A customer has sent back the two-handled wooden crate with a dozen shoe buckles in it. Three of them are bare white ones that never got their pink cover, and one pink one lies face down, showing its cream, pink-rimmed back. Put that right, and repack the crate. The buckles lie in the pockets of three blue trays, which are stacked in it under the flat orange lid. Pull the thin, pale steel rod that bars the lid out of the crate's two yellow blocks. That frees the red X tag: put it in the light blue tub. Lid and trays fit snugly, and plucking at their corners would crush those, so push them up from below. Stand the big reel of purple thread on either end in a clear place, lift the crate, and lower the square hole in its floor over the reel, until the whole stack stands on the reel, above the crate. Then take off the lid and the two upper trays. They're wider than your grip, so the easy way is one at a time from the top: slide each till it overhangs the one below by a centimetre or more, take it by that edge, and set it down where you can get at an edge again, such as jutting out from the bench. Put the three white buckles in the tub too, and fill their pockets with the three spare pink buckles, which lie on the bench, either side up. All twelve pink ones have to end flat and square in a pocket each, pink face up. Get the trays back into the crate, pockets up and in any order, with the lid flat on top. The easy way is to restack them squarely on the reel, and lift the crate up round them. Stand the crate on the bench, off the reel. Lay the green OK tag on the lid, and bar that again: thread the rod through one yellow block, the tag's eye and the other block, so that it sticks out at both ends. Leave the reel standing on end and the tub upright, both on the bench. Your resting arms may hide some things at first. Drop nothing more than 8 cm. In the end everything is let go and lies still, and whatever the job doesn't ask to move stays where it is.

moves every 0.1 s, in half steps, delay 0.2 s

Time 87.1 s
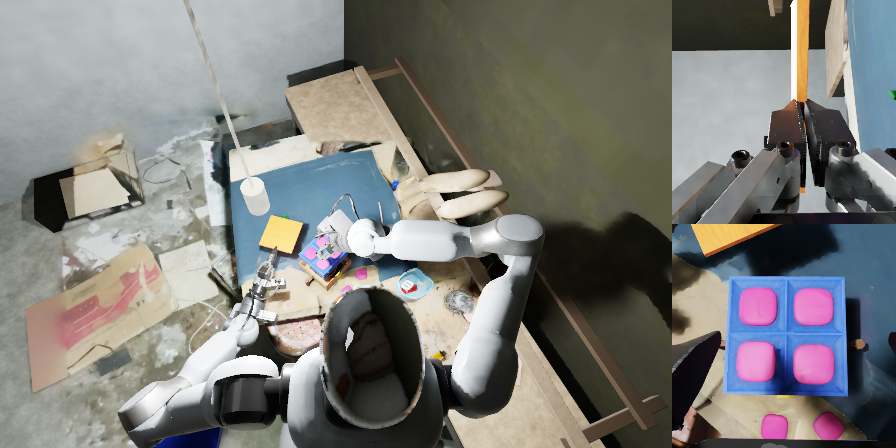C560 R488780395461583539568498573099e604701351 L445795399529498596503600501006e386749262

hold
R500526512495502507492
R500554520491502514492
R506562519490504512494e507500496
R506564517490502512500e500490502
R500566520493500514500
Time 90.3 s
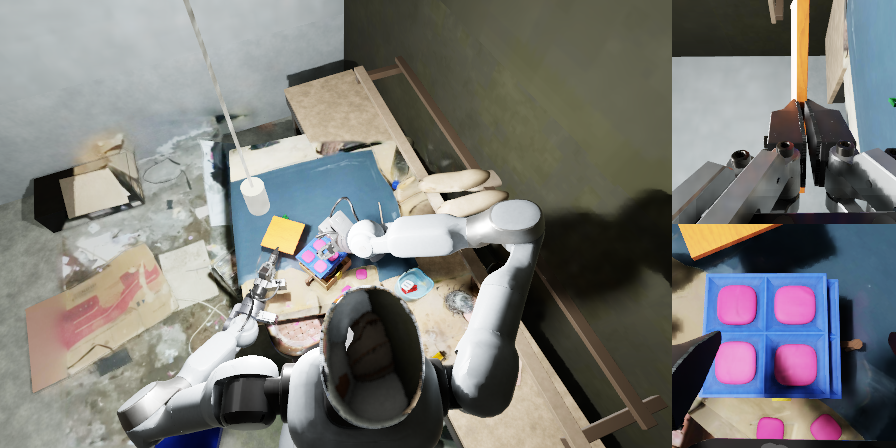C560 R488782396462583540569497572099e599686353 L449795396536498593503600501006e385748262

L555500460500526500495
L545502469500520500495
L543498469502520500495
L555498460502526500495
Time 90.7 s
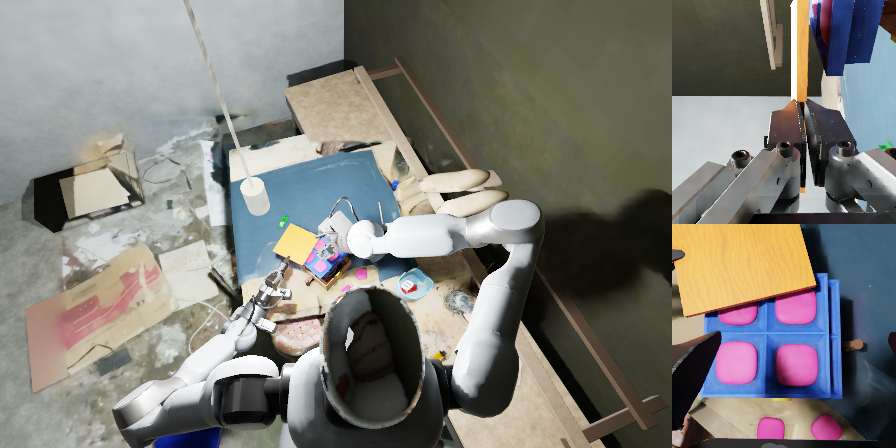C560 R488782396462583540569497573099e599686353 L458796389549498587504600500006e384745263

L541502469500520500495
L535506472500518500495
L544510467500522500495
L530518476498514500495
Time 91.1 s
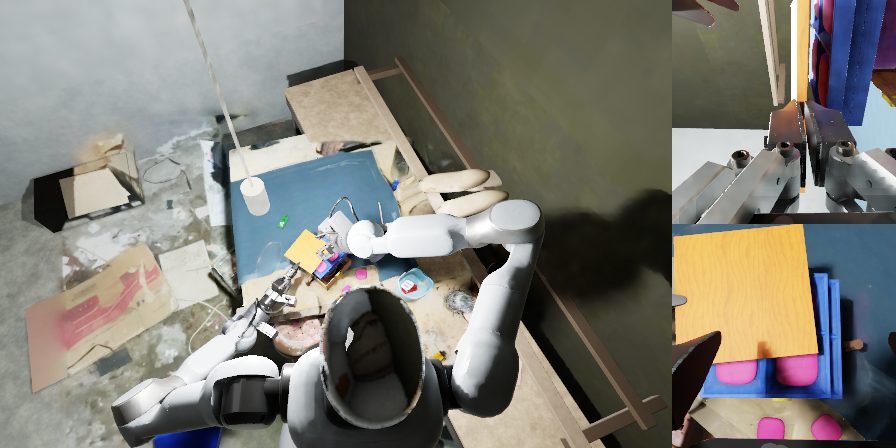C560 R488782396462583540569497573099e599686353 L467795382562497579504600501006e383745264

L509520492
L502512500
L502504500
L502500500502502500526
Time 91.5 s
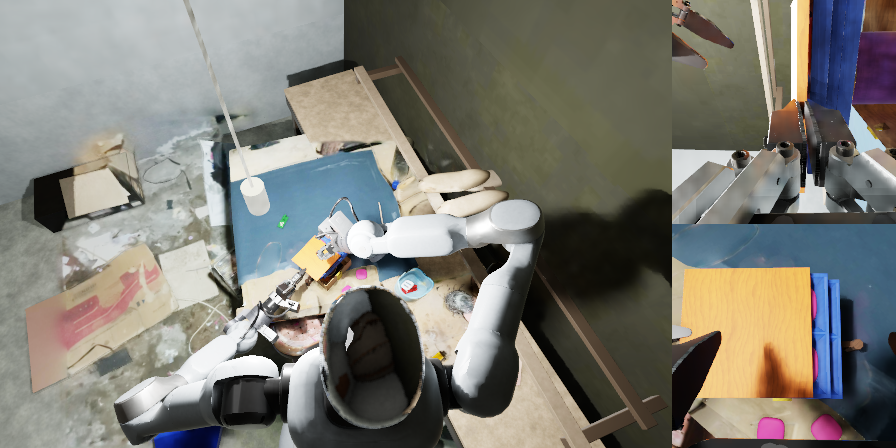C560 R488782396462583540569497573099e599686353 L471799379566498575504600499006e384746265

L502500500502502500526
L500500500500500500521
L502502498500500500507
hold
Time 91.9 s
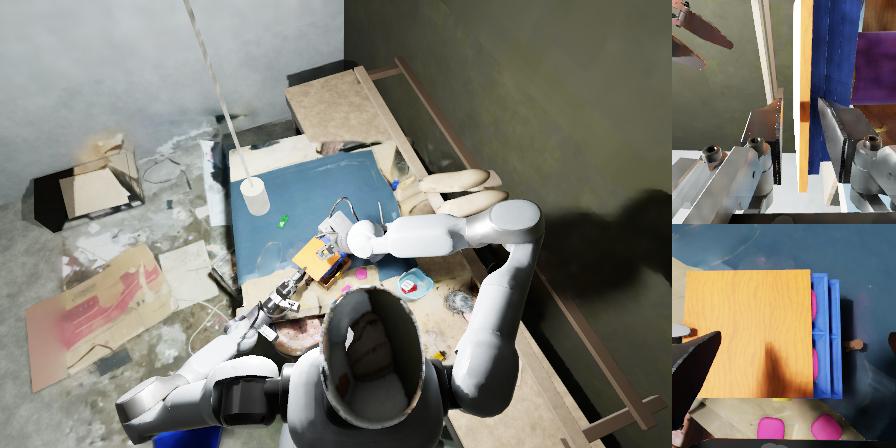C560 R488782396462583540569497573099e599686353 L471799379567497575504600500030e384746265

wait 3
L498506500
L496512501
L503510505
L511502512
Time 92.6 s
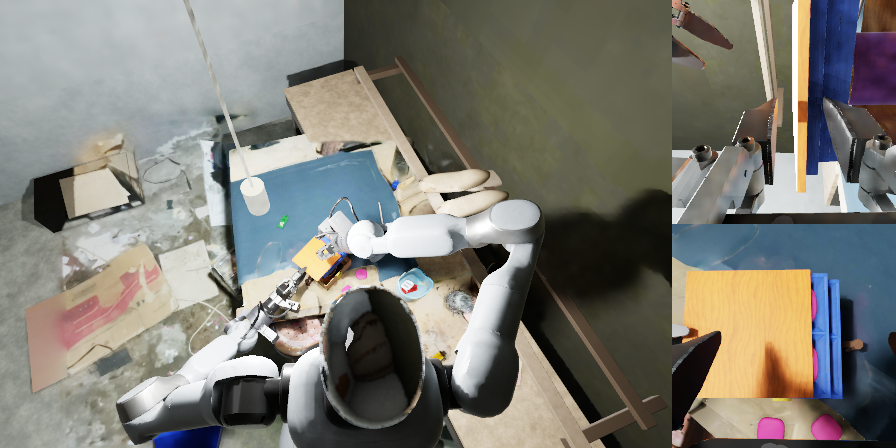C560 R488782396462583540569497573099e599686353 L471800379566497575504600500031e385747265

L515498515
L513498516
L508500509
L503500504
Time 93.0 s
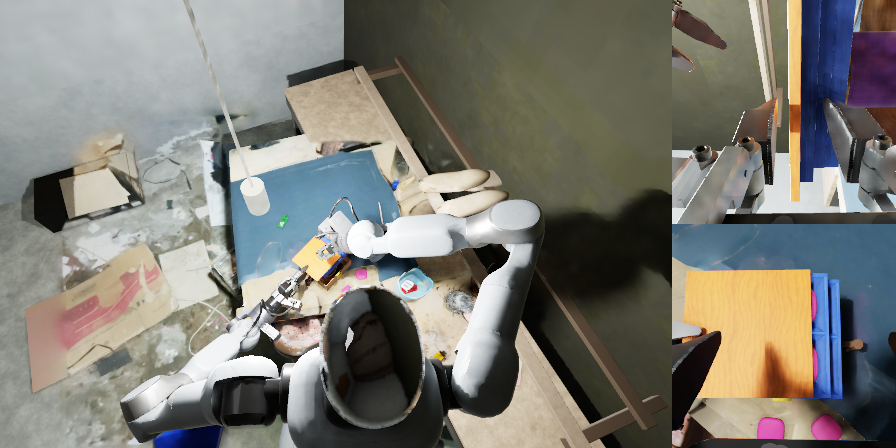C560 R488782396462583540569497573099e599686353 L473800382566497575504600500031e386749266

L502500500498500500469
L502500500498500500469
L502498500500500500479
L498498500500500500485
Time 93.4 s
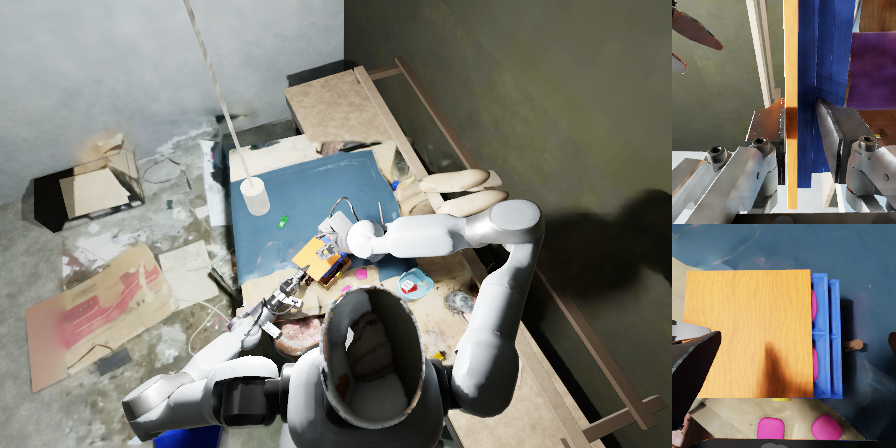C560 R488782396462583540569497573099e599686353 L474800382566498575504600500016e386749266

L498498500500500500485
L498498500500500500485
L484484509500494500490
L467470517500486500490
L449472529502478500490
L442484534502476500490
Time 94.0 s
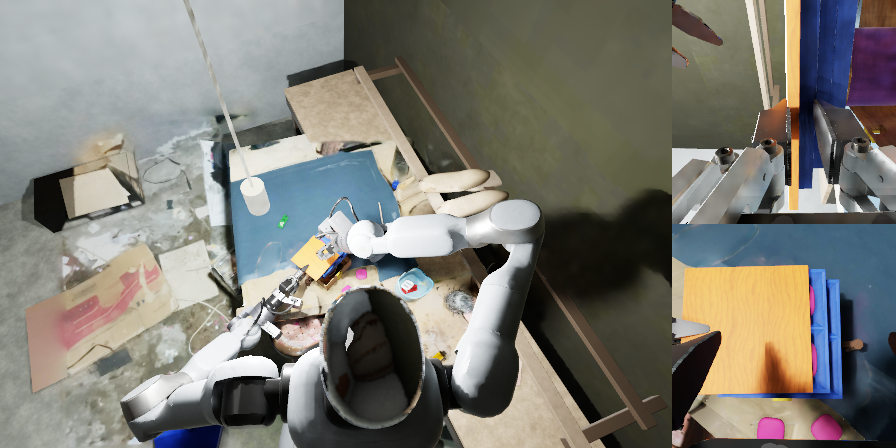C560 R488782396462583540569497573099e599686353 L470799384563499578503600499016e385748266

L449494529500480500490
L447494531502478500490
L446494533502476500490e509512486
L451494530500478500490
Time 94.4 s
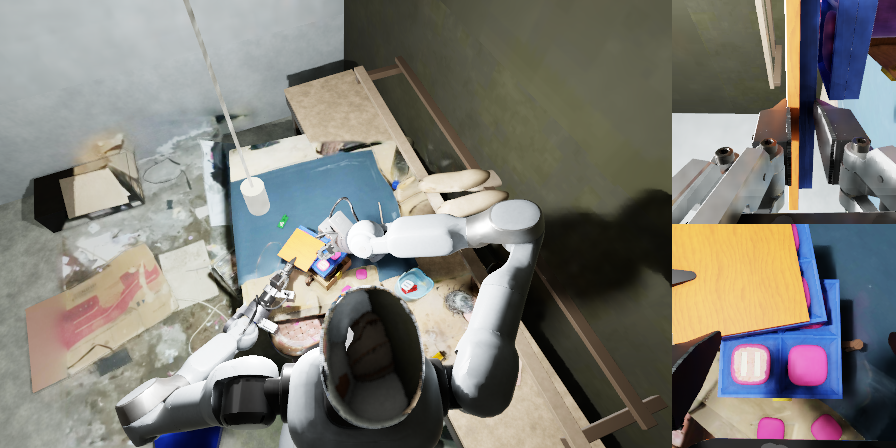C560 R488782396462583540569497573099e599686353 L459797390550498587503600500016e385747263

L471496518500486500490
L478494515502490498490
L477494515502490498490
L471494516502488500490
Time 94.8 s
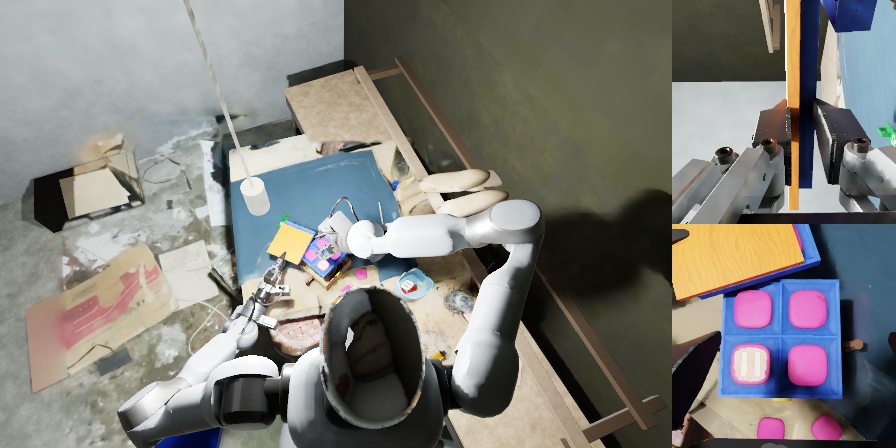C560 R488782396462583540569497573099e599686353 L453797394540498592503600500016e386749262

L475494515502490500490
L482496512500492500490
L484498509500494500490
L486496509500494500490
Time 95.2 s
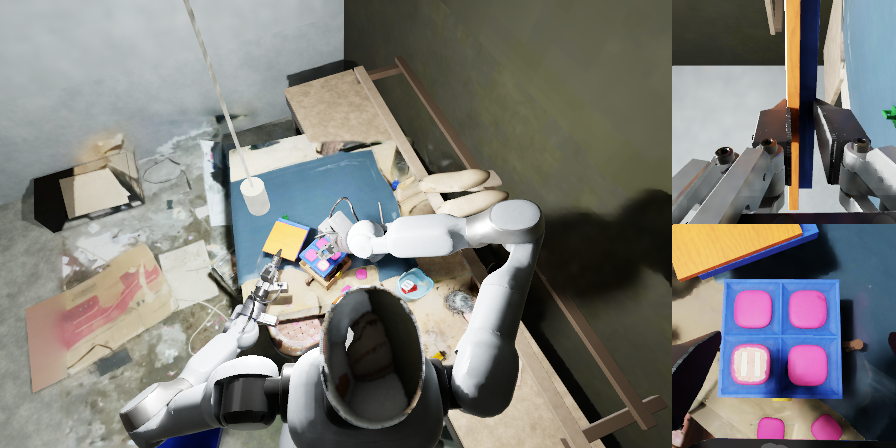C560 R488782396462583540569497573099e599686353 L447797397533498594503600501016e387750261

L486494509502494500490
L484494509502492500490
L489494508
L495496505
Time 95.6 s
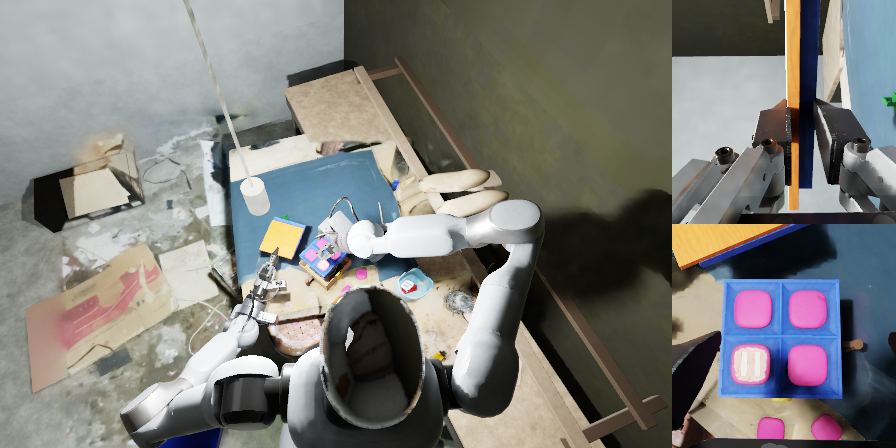C560 R488782396462583540569497573099e599686353 L445797398530498595503600501016e387750261

L496496503
L496496503
L496496503
L496496503
L496496503
L498496502
hold
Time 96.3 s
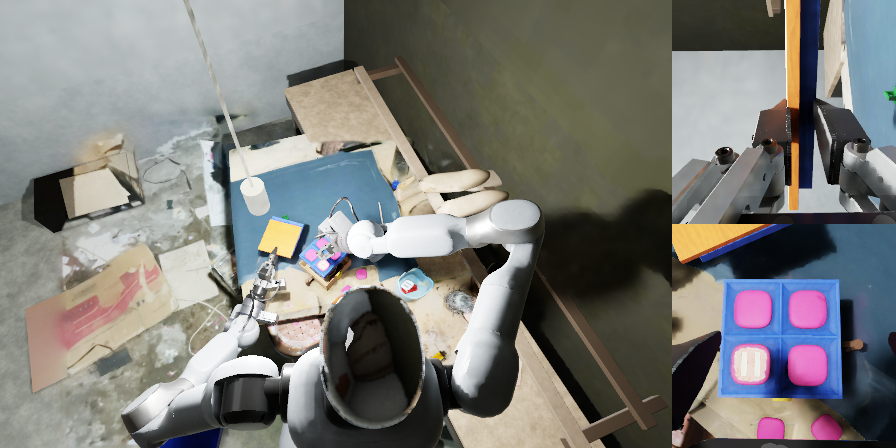C560 R488782396462583540569497573099e599686353 L445797399529498596503600501016e388750261

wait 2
R500500498489490508460
R497500496479482518460
R508500511476484521460e531478481
R508500511476484521474e516472489
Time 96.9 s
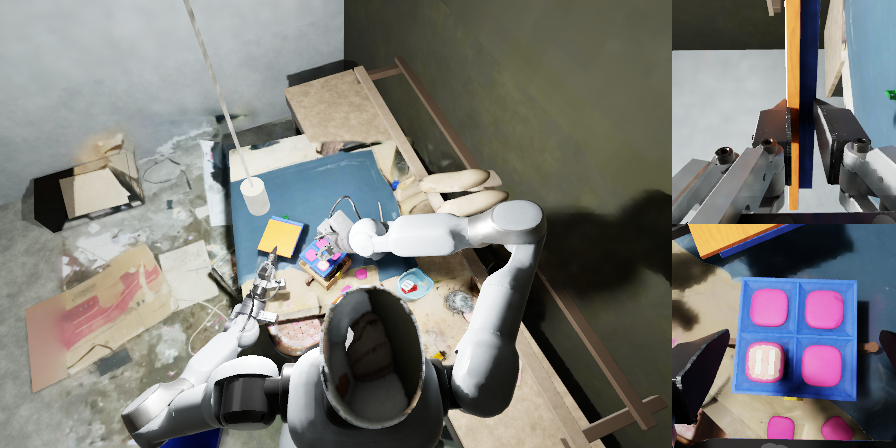C560 R486782394453583530562507578070e601685352 L444796399529498596503600501016e388750261

R513500516512454500486
R514502518548426484494
R504502501559412480500
R504504499559412478500e464438503
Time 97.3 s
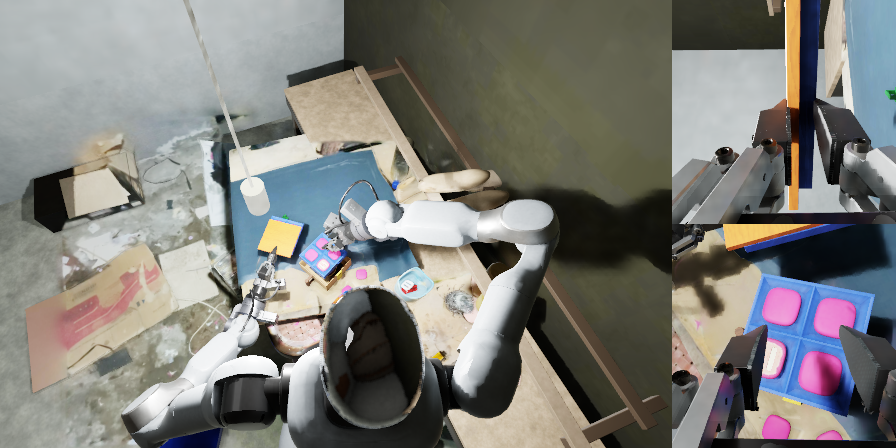C560 R486782395444581518533502595045e603679350 L444796399529498596503600501016e388750261

R508504498557414478500e462440504
R506502501557412478500
R509504502559414478500
R509502502559414478500
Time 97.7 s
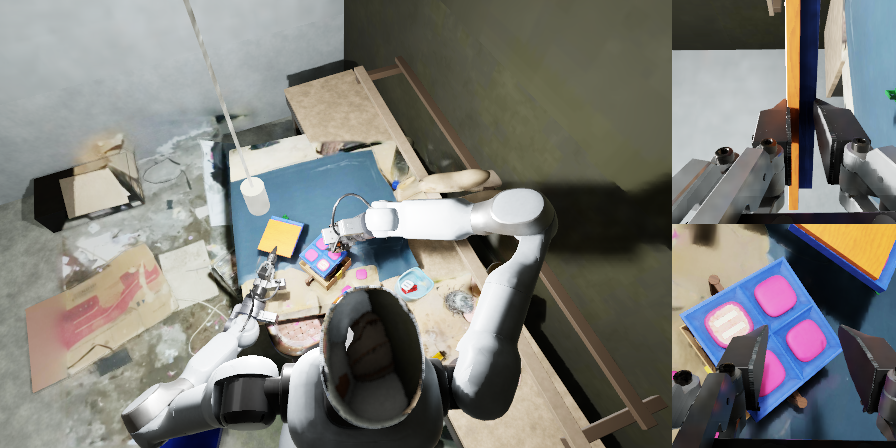C560 R485782395444581516467460586045e596669351 L444796399529498596503600501016e388750261

R508502500559412478500
R507502503559412478500e477474498
R507502503557414478500e484484499
R502500502557414480500
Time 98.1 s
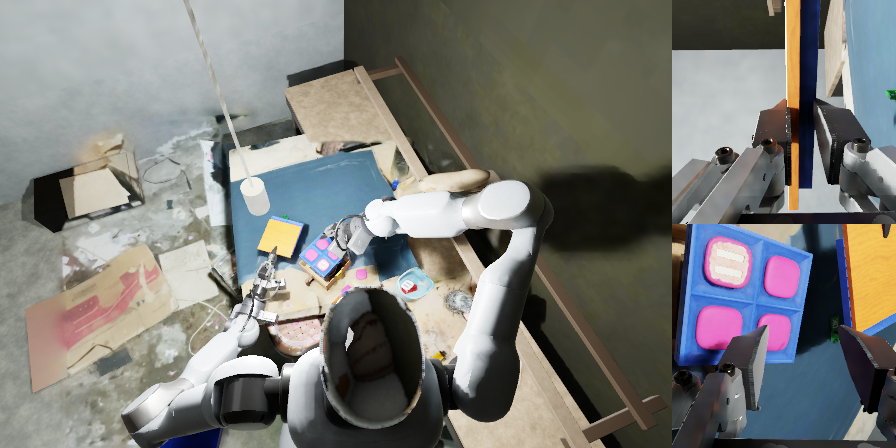C560 R486782394446583516418444515045e588660351 L444796399529498596503600502016e388750261

R503498504559412480500
R504500501559412480500
R504502501557414480500e489490498
R504502501557414480500e496496499
